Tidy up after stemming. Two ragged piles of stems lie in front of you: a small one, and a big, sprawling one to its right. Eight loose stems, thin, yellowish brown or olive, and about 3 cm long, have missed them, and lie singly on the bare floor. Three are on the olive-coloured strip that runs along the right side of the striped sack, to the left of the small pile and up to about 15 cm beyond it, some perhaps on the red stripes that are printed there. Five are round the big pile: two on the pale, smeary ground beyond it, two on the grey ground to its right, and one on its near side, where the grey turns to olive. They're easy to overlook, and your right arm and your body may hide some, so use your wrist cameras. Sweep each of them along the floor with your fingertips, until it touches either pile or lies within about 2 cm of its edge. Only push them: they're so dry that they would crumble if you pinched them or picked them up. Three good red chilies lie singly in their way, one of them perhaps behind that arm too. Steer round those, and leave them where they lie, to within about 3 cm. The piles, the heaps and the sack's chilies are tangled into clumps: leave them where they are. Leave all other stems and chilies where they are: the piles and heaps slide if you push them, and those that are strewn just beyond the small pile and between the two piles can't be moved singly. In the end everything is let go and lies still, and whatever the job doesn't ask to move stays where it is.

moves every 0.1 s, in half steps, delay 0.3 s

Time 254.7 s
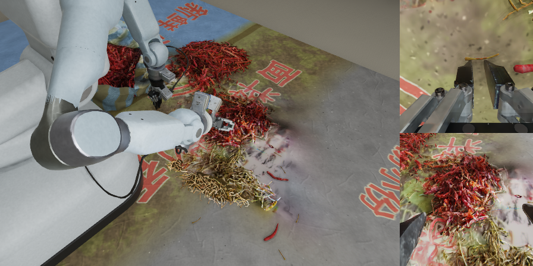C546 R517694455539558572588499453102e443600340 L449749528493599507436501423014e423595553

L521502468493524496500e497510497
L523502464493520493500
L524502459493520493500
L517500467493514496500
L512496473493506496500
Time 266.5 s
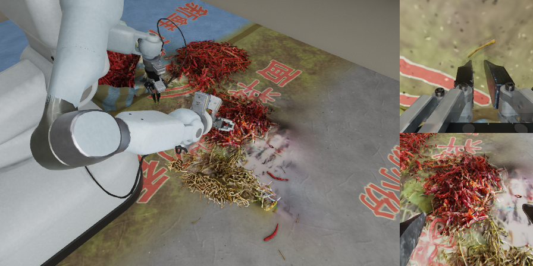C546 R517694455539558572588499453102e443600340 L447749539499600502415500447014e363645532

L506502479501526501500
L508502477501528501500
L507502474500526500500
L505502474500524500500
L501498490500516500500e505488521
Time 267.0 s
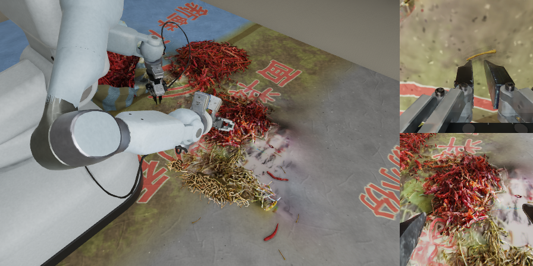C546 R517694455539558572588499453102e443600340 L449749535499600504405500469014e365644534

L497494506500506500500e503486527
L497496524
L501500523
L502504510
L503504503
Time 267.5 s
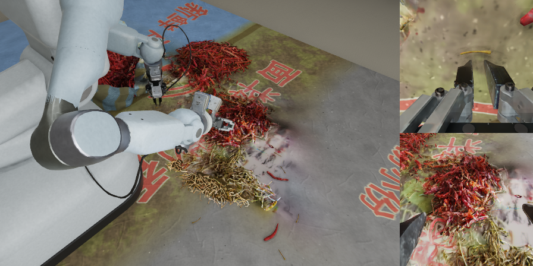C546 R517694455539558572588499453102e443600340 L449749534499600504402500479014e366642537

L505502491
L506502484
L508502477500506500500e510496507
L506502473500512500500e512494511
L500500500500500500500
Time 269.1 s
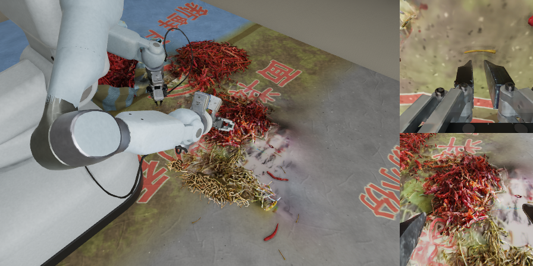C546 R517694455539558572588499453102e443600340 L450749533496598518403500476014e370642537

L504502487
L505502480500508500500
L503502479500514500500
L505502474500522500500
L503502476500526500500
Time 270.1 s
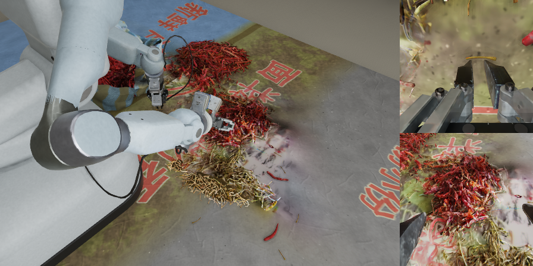C546 R517694455539558572588499453102e443600340 L452749526500598520400501497014e372642537

L499494507
L501496520
L504500522
L505502513
L503504503
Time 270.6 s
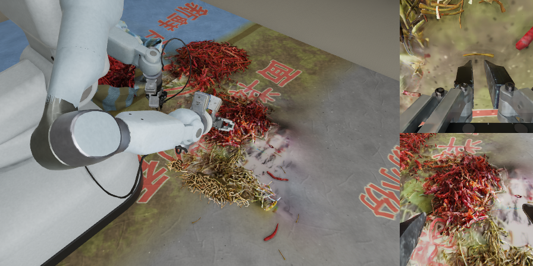C546 R517694455539558572588499453102e443600340 L451749526501598519400500504014e372641539

L505502491
L504502484e512496505
L501502479e512496505
L500502476
L499502472
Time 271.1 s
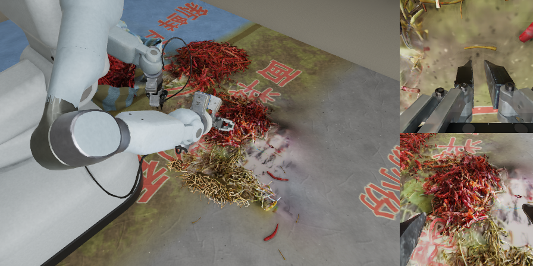C546 R517694455539558572588499453102e443600340 L452749526501598520400501503014e373640539

L497502470
L497502473
L497502473
L497502473
L496502475
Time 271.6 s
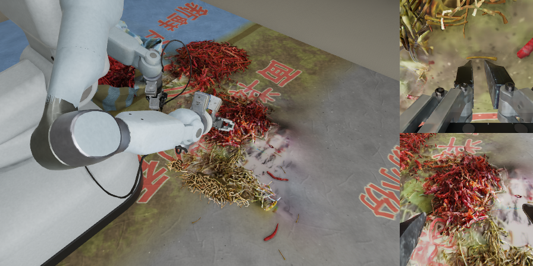C546 R517694455539558572588499453102e443600340 L452749522502598520400501503014e374640539

L497498489
L497496503
L499496507
L503498511
L505498513
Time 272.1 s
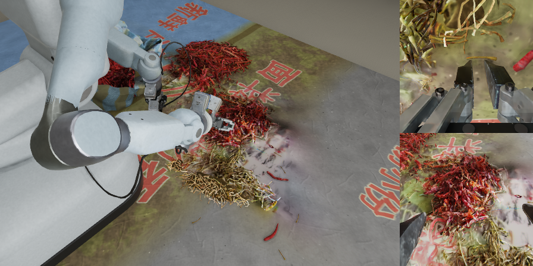C546 R517694455539558572588499453102e443600340 L451749518501598519400501504014e374641538

L502500518
L504500517
L503502508
L504504501
L503502500e507494507
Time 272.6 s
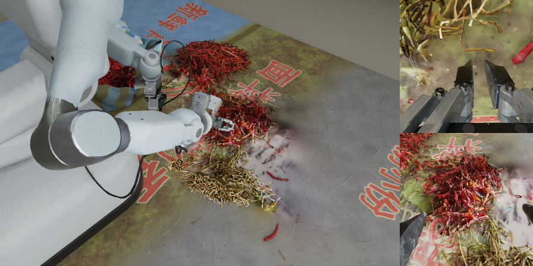C546 R517694455539558572588499453102e443600340 L451749521501598520400500504014e374640539

L504502498e507494507
hold
hold
hold
L500502497500506500500
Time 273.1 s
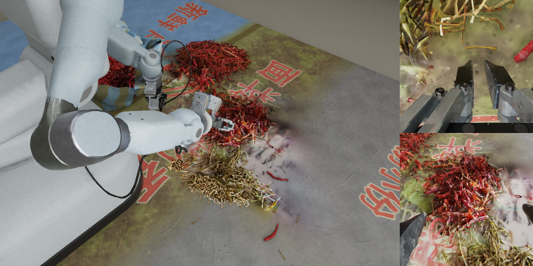C546 R517694455539558572588499453102e443600340 L451749521501598519400501504014e375640540

L500502494500510500500
L498502487500508500500
L496502480
L498502476
L497502473
L496502472
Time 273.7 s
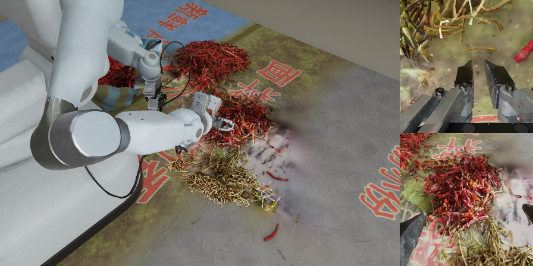C546 R517694455539558572588499453102e443600340 L451749520502598520400501508014e375640540

L495502471
L496502469
L496502469
L496502472
L495502476
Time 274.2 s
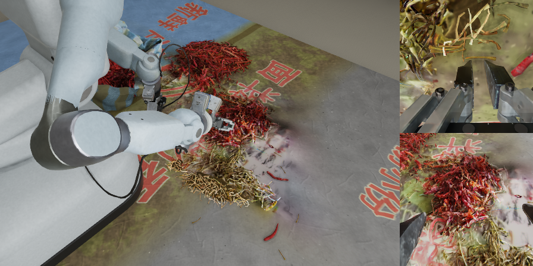C546 R517694455539558572588499453102e443600340 L451749515502598520400501508014e375641538

L495498490
L497496503
L499486518
L505476529
L509482522
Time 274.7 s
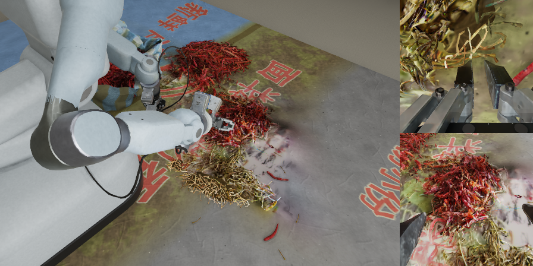C546 R517694455539558572588499453102e443600340 L450749511502598519400500508014e376641537

L506492508
hold
hold
hold
hold
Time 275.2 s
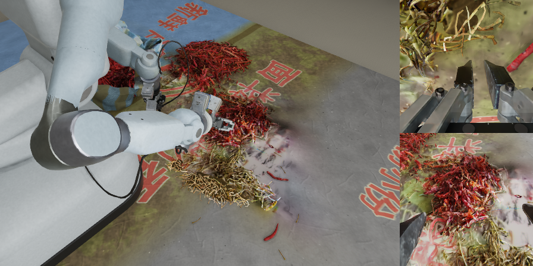C546 R517694455539558572588499453102e444600340 L451746515502598520400500508014e375640540

R511508497496492502460 L501478501499500499500
R522516496492482503460 L500458503
R549526491482466505460 L506424505495498490500
R563536487473454508460 L507402507491498483500
R580536484468446503460 L506390511489498479540
R577540484466442501468 L506386508489498476540
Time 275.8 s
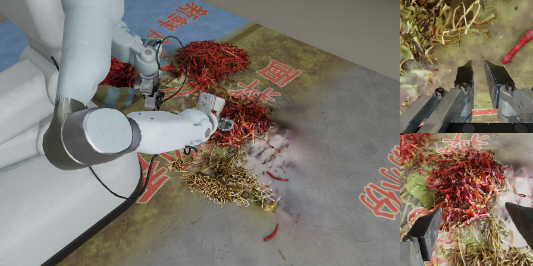C546 R521699455521566572596501471053e460598343 L450736516505598517400504507014e369636545

R577542481464440497484 L502388515489496474540
R577542481464440494494 L499388521488496472540
R576538488466440490500 L488406540489496474540
R576534497467438486500 L480422557489496474534
R572530504471438481500 L465460579488492475519
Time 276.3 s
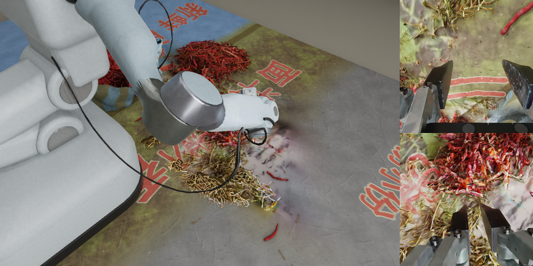C546 R535709450488585552598501522015e491596356 L449711521522597508403522503068e351626554

R571530505475440480500 L460486594490492475508
R565532500475440477500 L449502600493492478500
R561534499478438474500 L450504601492490479500
R558534496480438471500 L449506603492490482500
R556536495482438470500 L449506605495492482500
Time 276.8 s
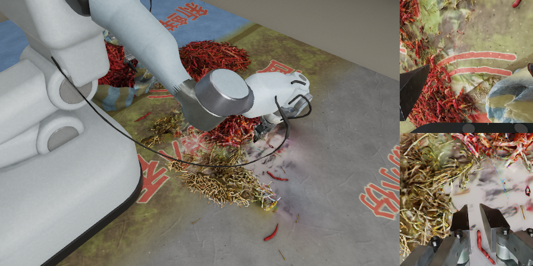C546 R553718447484598516568499573015e504609376 L442701540545589500411545495101e325608558

R555538493487438469500 L460506582497494486500
R554540495490438469500 L467508559498494493500
R555544488494440468500 L486504528
R552546491499440469500 L493504510
R547552478499446472500
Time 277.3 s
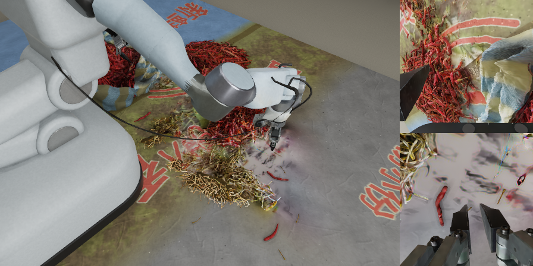C546 R570728445512599499515499599015e508612385 L432701561558581498419558487101e312592557

R543558477502450474500
R526554480501470484500
R509548481498486493500
R503526497500494497500
R501508493
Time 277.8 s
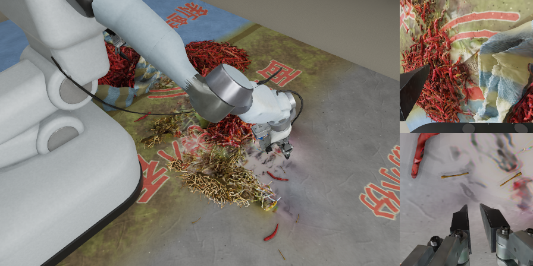C546 R583741443534593512468500595015e507612385 L431701563558581499419558486101e311591557

hold
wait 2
R501506499
R503510497
R503512497
R503512494
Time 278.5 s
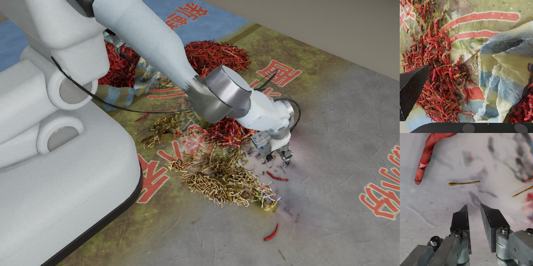C546 R583743442535593512467500594015e507614387 L431701563558581499419558486101e311591557

R503512494
R503512494
R503512497501498499500
R504512496
R501514493
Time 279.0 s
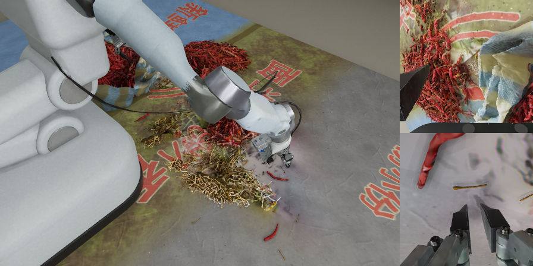C546 R584746441535593512467500594015e507615388 L431701563558581499419558486101e311591557

R498512496
R499508499
R500506500
R499506501
R499506501
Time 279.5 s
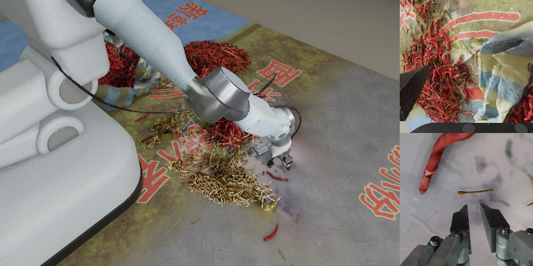C546 R584748440535593513466500594015e506617389 L431701563558581499419558486101e311591557

R499508501
R496510502
R500500500
R500500500
hold
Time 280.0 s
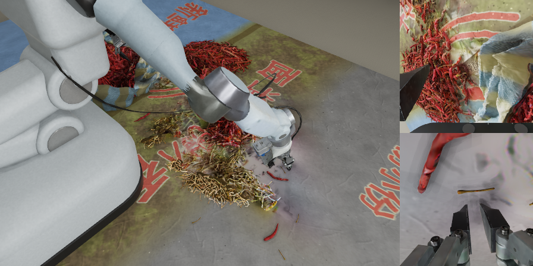C546 R586749441536592513466500594014e506617390 L431701563558581499419558486101e311591557

hold
hold
hold
R493502502
R487500505
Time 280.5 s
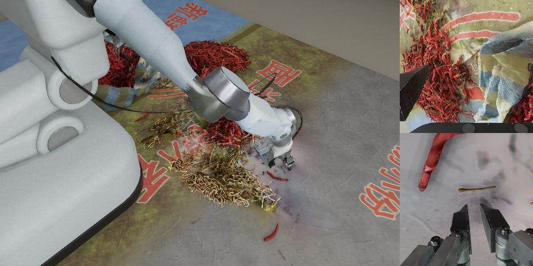C546 R586749441536593513466500594014e506617390 L431701563558581499419558486101e311591557

R480504501
R476506494
R470506489500504500500
R467506486499508501500
R470506491500518503500
R476506494500530503500
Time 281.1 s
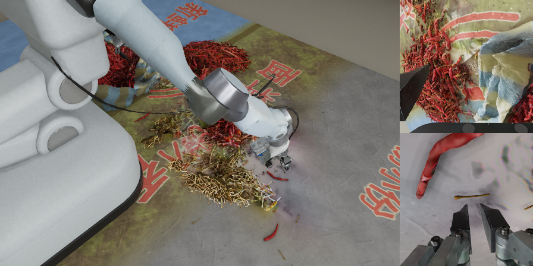C546 R582749440537592512468500595014e505617388 L431701563558581499419558486101e311591557

R479506497500532503500
R479506499501532501500
R479506502501534501500
R478506504500534503500
R478506504500532503500
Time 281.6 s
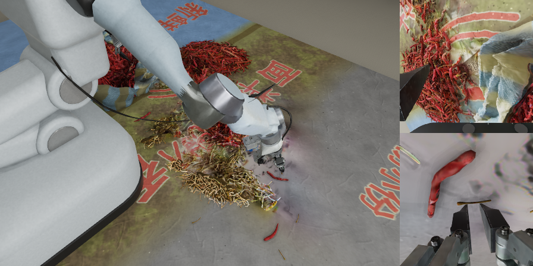C546 R579749438539592503492500600014e503619387 L431701563558581499419558486101e311591557

R479506505501532501500
R479506505501532501500
R479506508502530504500
R492502503502518504500
R503496500
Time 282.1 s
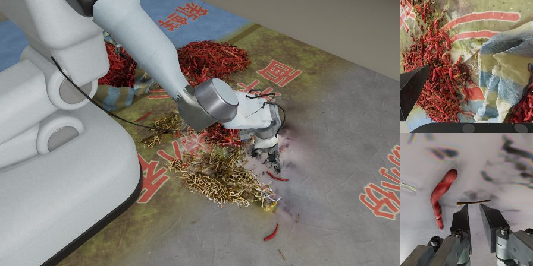C546 R576749438538592491522500597014e500624390 L431701563558581499419558486101e311591557

R513498495
R520500494
R513502495
R500506500
R485506505
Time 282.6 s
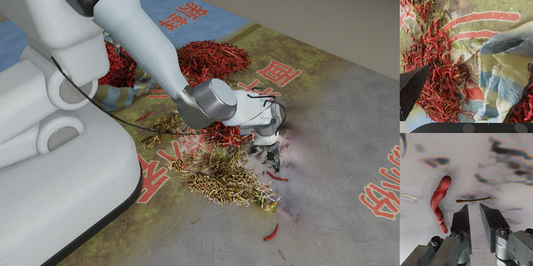C546 R577749438535593489530500595014e500625392 L431701563558581499419558486101e311591557

R471506508
R469506510500512500500
R475506507501526501500
R474506511500526503500
R469506513500520503500
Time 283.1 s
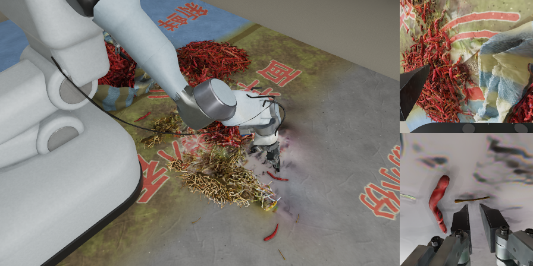C546 R575749439537592487534500594014e499626393 L431701563558581499419558486101e311591557

R464506519503510503500
R460506520
R478502509
R496496499
R508498491
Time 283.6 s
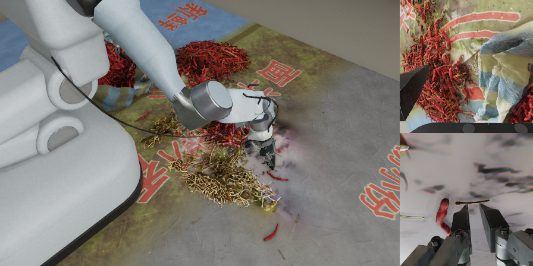C546 R569749441534592483547499588014e498629395 L431701563558581499419558486101e311591557

R516500488
R512502492
R501506496
R485506505
R472506512
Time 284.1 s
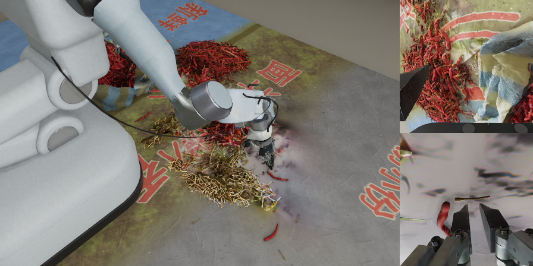C546 R570749441534593483546499589014e497629394 L431701563558581499419558486101e311591557

R468506514499488501500
R469506513499474501500
R472506507500468503500
R472506504500466503500
R473506503499464501500
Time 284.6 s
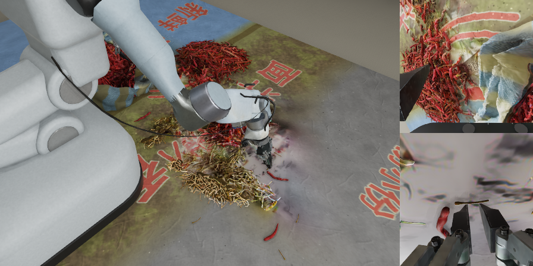C546 R567749443536592486539499592014e497628393 L431701563558581499419558486101e311591557

R473506500499464501500
R473506500499466501500
R473506497499468501500
R487502496500482503500
R500498494
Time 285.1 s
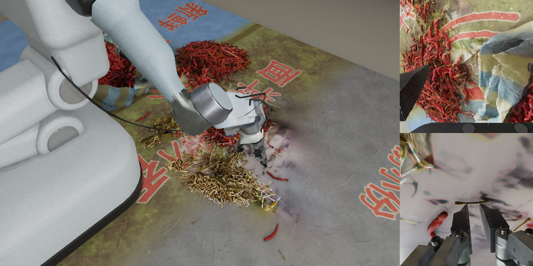C546 R563749444539592497508499600014e498624386 L431701563558581499419558486101e311591557

R507498495
R514500497
R517500496
R513500498
R506504500
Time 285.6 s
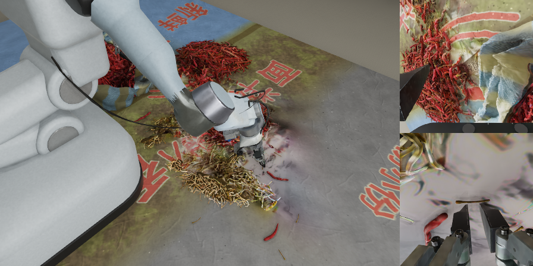C546 R563749444538593501500499600014e499622383 L431701563558581499419558486101e311591557

R500506500
R497506500
R496504499
R496504499
R496506499
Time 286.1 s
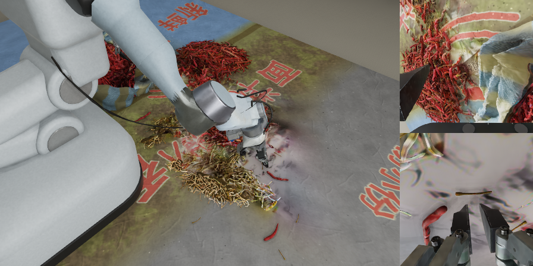C546 R565749444538592501500499600014e499622384 L431701563558581499419558486101e311591557

R496504499
R494504497
R494506497
R494504497
R486506501499506501500
R476506502499510501500
R468506503500506503500
R462506503
R458508502
R453508501
R452506499
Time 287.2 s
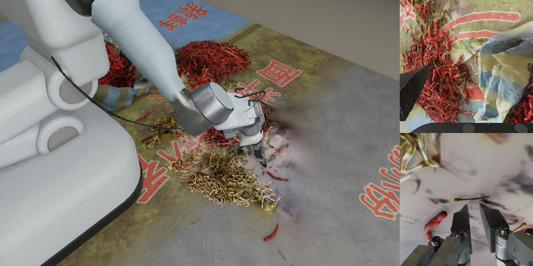C546 R561749445539592499505499600014e498623384 L431701563558581499419558486101e311591557

R453506498
R474502495
R496498496
R510500495
R518502495
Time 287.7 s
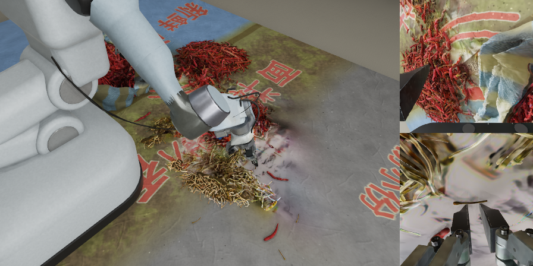C546 R555749445538592499505499600014e496623382 L431701563558581499419558486101e311591557

R513504495
R501506496
R484506496
R470506497
R456508498
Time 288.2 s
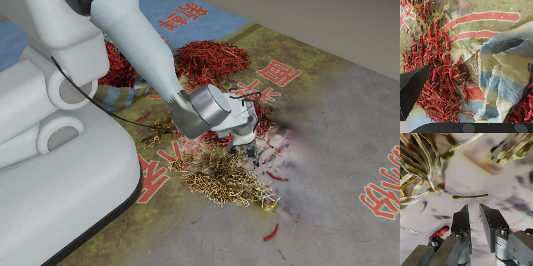C546 R557749445538592499505499600014e496623382 L431701563558581499419558486101e311591557

R450508498
R449508499
R450506498
R463506496
R484502496
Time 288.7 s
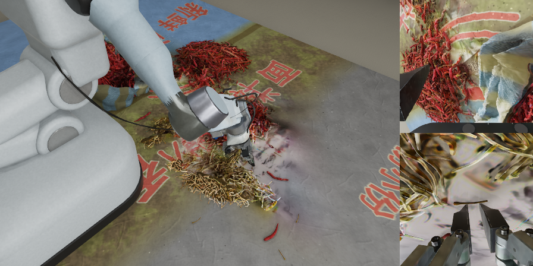C546 R550749446539592499505499600014e495623381 L431701563558581499419558486101e311591557

R500498494
R505500494
R513500495
R517500494
R515502495
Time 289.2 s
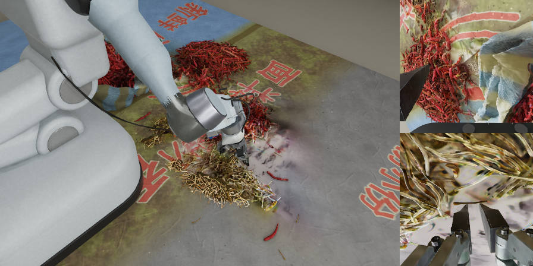C546 R547749446537593499504499600014e495623380 L431701563558581499419558486101e311591557

R510504495
R501506496
R498506496
R498506496
R498506496
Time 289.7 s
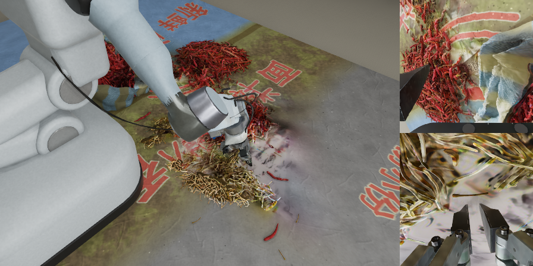C546 R550749446538593499505499600014e495623380 L431701563558581499419558486101e311591557

R497506494
R497506494
R497506494
R497506494
R497506494
R493506490500508500500
R490506488500514500500
R484506488499508501500
R480506490
R469506493
R460506496
R453508498
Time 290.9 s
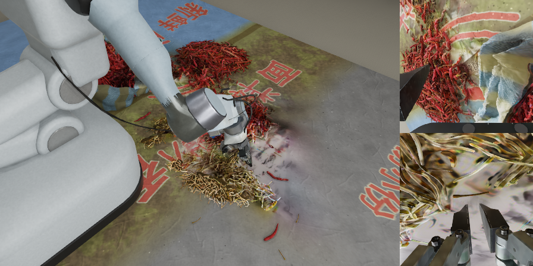C546 R549749445539592498510498599014e494624380 L431701563558581499419558486101e311591557

R450508501
R453506501
R458506502
R476502500
R494498497
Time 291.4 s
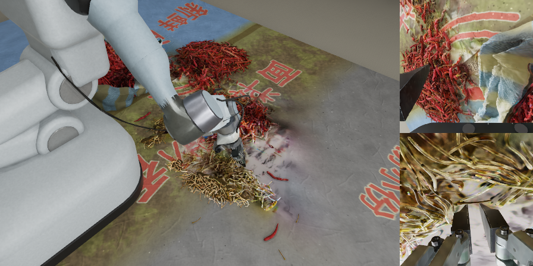C546 R541749445539592497510499599014e493624378 L431701563558581499419558486101e311591557

R513488495
R527478495
R524480498
R513488501
R501496501
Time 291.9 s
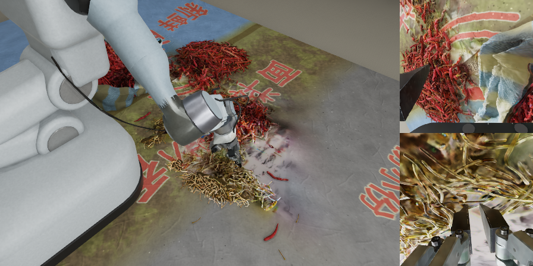C546 R542747444537593497510500600014e493623378 L431701563558581499419558486101e311591557

R503496500
R503496500
R503496500
R504498498
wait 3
R507484501
R513468501500498500500
R536456514500478500500
R554452527500460500500
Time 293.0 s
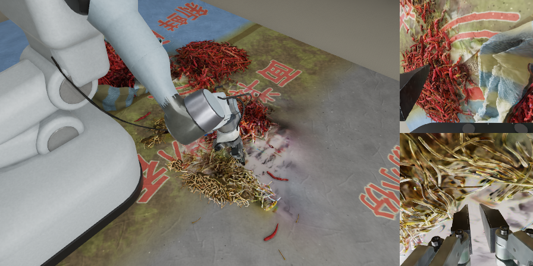C546 R543744444537593497510500600014e495620377 L431701563558581499419558486101e311591557

R574468532500450497500
R577488538500444500500
R579498532497444500500
R586498527499444499500
R583502528499444499500
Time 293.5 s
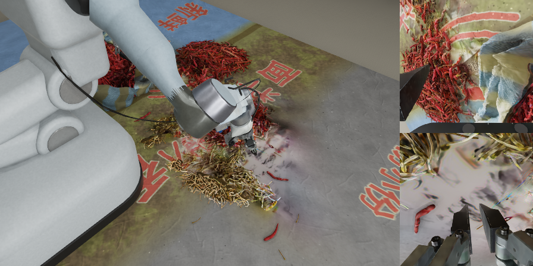C546 R556737452535593511473499596014e501614377 L431701563558581499419558486101e311591557

R586504525497446497500
R578520528499452499500
R570538524499458499500
R546544507497476500500
R524542495497492500500
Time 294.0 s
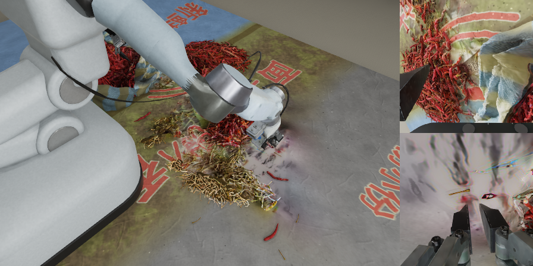C546 R577739463524592529425499566014e508613388 L431701563558581499419558486101e311591557

R508526494
R501512496
hold
R497502503
R496502504
